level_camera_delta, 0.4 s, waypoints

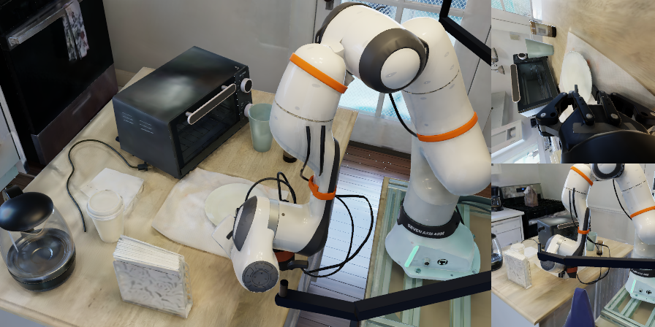R -6 1006 900, -11 52 85, 7 86 -51, 37. Camera 1038, 0 66 75, 100 -1 0

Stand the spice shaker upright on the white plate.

R508454474499505506501
